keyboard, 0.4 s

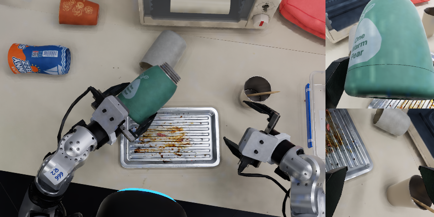R 153 828 181, -63 47 61, 42 -46 78, 82. L -46 815 223, 70 30 65, 67 5 -74, 78. Camera 940, 0 97 25, 100 0 0

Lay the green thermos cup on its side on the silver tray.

R> a7 r2 w7 k2 q11 l14 L> d30 f52 s39 k7 e17 j7 x41
